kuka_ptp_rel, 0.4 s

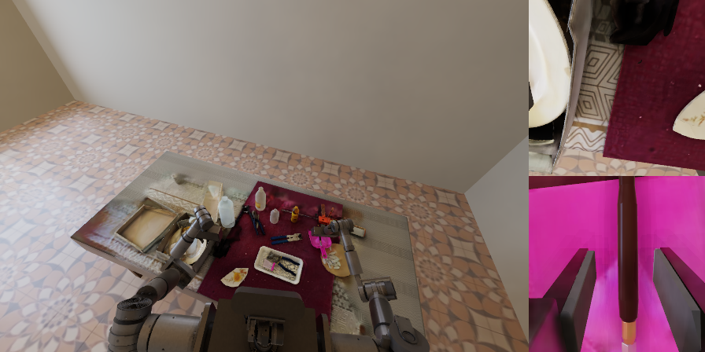R joints 146 -74 -116 -61 28 89 12, 644 -328 36, 36 1 -93, 3 -100 1, 27. L joints -125 -84 124 -113 -33 135 -47, 451 329 171, 0 0 -100, -8 -100 0, 80. Camera -78 13 1263, 70 4 -71, 9 -100 3

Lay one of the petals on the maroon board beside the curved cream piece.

R: PTP_REL {A1 0.77, A2 10.91, A3 0.75, A4 -7.47, A5 12.76, A6 12.77, A7 -23.42}
R: GRIP(26.1)
